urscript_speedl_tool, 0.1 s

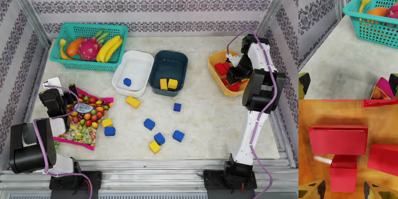R 398 894 603, -1 100 -2, 94 1 35, 43. L -409 845 534, -32 36 88, 94 4 33, 93. Camera 953, -1 87 49, 100 1 0

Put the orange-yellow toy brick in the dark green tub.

speedl(in_tool([0.034, -0.193, -0.079, 0.09, 0.31, -0.12]), a=5) # right
rq_move(135) # right
speedl(in_tool([0.000, 0.000, 0.000, 0.00, 0.00, 0.00]), a=5) # left
rq_move(0) # left
